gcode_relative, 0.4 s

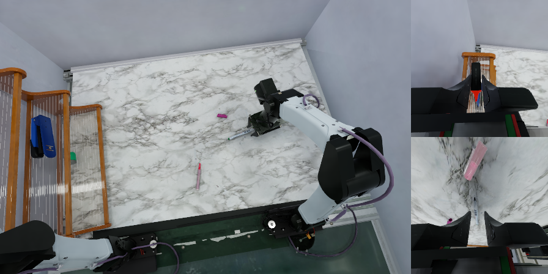R 353 -222 27, 3 -2 -100, -98 -22 -2, 35. L 484 520 334, 88 10 -47, 10 -99 -2, 25. Camera 149 -1 766, 27 -4 -96, -16 -99 0

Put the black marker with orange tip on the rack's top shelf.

T1 G91 G1 X0.9 Y5.5 Z-10.2 A0.1 B0.8 C0.8 S35.0
T2 G91 G1 X3.2 Y1.5 Z-8.6 A-0.5 B0.9 C-0.1 S0.0
